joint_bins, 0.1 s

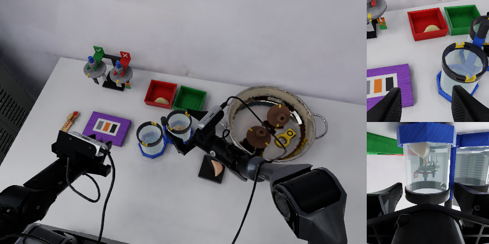R joints 33 125 -58 -31 -57 17, 393 76 91, 49 86 -16, -87 50 0, 93. L joints -7 39 -21 -15 18 15, 241 244 199, 82 -18 -55, -22 -98 -1, 39. Camera 22 -10 796, 47 10 -88, 20 -98 0

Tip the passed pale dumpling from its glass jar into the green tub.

128 128 128 128 128 128 239 128 128 128 128 128 128 102
